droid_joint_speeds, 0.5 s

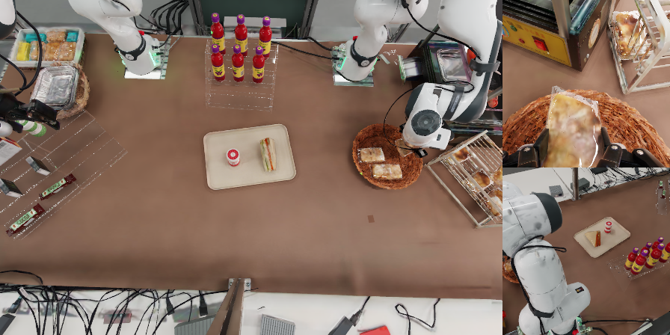R joints 3 8 3 -134 34 127 -134, 445 144 124, -22 45 -87, 91 42 -1, 59. Camera 878 -488 1042, -32 0 -95, -4 100 1

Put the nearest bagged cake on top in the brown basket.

[0.00, 0.19, 0.01, -0.04, 0.17, 0.22, -0.12, 0.78]
